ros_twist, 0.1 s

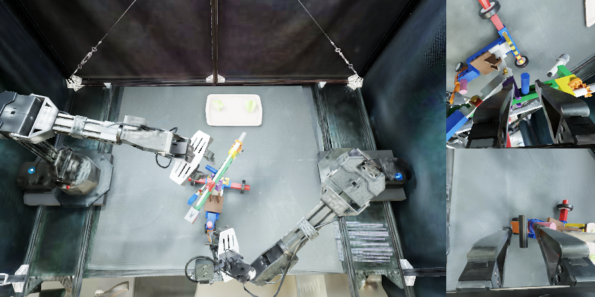R -217 15 84, 47 54 -70, 81 6 58, 28. L -29 20 195, 9 -39 -92, 80 -52 30, 30. Camera -319 -5 974, 41 -2 -91, -2 -100 2

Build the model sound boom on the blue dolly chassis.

right_twist: {linear: {x: 0.002, y: 0.005, z: -0.007}, angular: {x: 0.00, y: 0.00, z: 0.00}}
right_gripper: {position: 0.029}
left_twist: {linear: {x: 0.000, y: -0.009, z: -0.020}, angular: {x: 0.00, y: 0.00, z: 0.00}}
left_gripper: {position: 0.030}
